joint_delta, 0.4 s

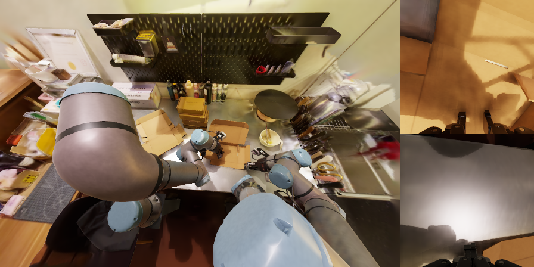R joints 41 -111 156 -117 -72 -46, 255 -265 19, 5 42 -91, 9 90 43, 0. L joints 31 -66 133 -186 -98 15, 365 -115 17, 13 -49 -86, 97 26 0, 23. Camera 76 1 748, 49 5 -87, 7 -100 -2

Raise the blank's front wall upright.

R552454485544516553499 L500501500506500500499
